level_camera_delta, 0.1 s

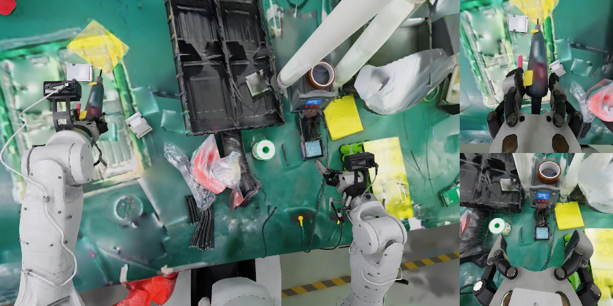R 442 764 10, -12 60 79, 99 -2 16, 120. L -239 778 109, -5 87 49, 99 0 10, 48. Camera 965, 16 99 2, 99 -16 0

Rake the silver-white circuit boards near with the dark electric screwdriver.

L474498527500500500457
